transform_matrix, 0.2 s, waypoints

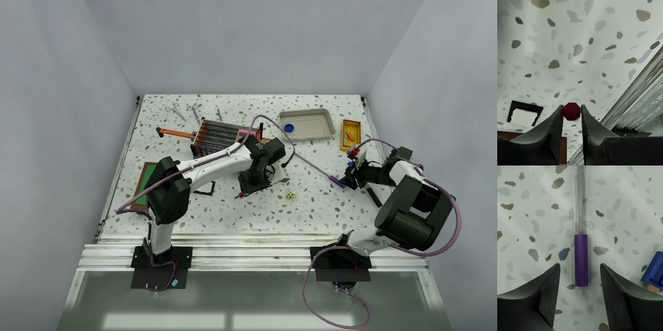R 283 -357 64, 49 58 -65, 76 -65 0, 44. L 206 20 95, -4 -4 -100, -95 -30 5, 17. Camera -113 11 860, 49 0 -87, 0 -100 0
right matrix: 0.418 0.763 0.493 0.283 0.491 -0.647 0.584 -0.357 0.764 -0.002 -0.645 0.064; gripper: 0.044
left matrix: 0.301 -0.953 -0.036 0.206 -0.953 -0.300 -0.041 0.020 0.028 0.046 -0.999 0.095; gripper: 0.017

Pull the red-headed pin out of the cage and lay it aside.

right matrix: 0.418 0.763 0.493 0.282 0.491 -0.647 0.584 -0.357 0.764 -0.002 -0.645 0.064
left matrix: 0.335 -0.942 -0.029 0.199 -0.939 -0.336 0.076 0.002 -0.081 0.002 -0.997 0.073; gripper: 0.000
